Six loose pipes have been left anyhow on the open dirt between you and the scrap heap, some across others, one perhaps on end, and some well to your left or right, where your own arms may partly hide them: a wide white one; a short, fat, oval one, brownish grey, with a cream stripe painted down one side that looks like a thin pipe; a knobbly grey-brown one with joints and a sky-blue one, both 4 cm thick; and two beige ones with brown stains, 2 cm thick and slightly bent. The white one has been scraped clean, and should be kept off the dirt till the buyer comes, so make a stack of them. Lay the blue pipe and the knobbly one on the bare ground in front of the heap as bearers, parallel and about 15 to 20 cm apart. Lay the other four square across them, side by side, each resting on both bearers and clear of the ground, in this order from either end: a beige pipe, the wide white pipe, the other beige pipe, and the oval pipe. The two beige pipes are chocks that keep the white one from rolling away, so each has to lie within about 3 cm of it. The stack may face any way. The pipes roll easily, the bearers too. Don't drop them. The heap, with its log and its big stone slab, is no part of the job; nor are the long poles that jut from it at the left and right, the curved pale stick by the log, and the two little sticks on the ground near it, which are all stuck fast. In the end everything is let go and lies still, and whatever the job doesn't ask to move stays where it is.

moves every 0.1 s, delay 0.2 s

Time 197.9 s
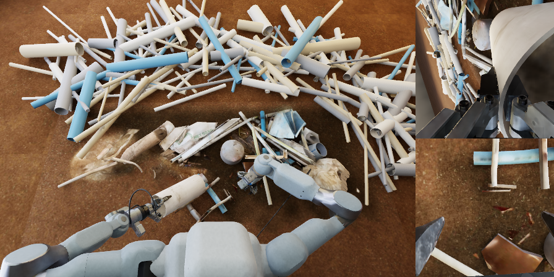C566 R553818315478596484439500579100e637721274 L456798296568550553459586471005e373681225

L514531489507499490496
L514531489507500490496
L514532489507500490496
L514532490507500491496
L514532489507500491496
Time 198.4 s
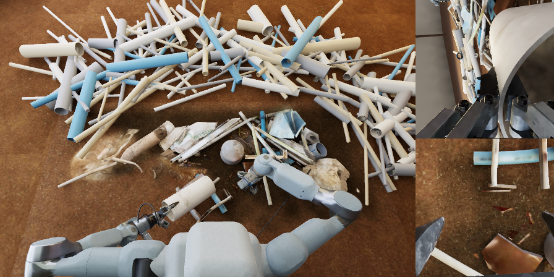C566 R553818315478596484439500579100e637721274 L465814291576529558476596483005e369710229

L514530490507500491496
L508519494504500495496
L506516495504500495496
L508515495505500494496
L511517493504500494496
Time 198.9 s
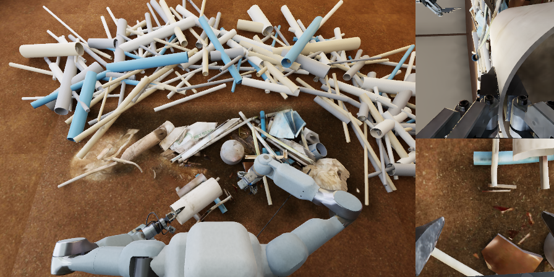C566 R553818315478596484439500579100e637721274 L471827288579513560489599493005e373734230

L506513496504500496496
L504509497504500497496
L504506498503500497496
L504505498503500497496
L504503499503500497496
